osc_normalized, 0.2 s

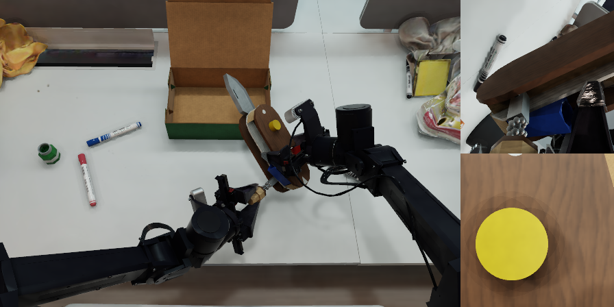R 377 -104 152, 36 75 -56, 68 -62 -39, 71. L 267 -58 148, 70 -60 -38, 60 20 78, 26. Camera -2 -2 848, 46 -1 -89, 1 -100 1

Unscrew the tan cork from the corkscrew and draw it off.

[-0.005, -0.014, 0.011, 0.039, -0.040, -0.016, -0.25, 0.001, -0.002, 0.001, -0.442, 0.397, 0.244, 1.00]
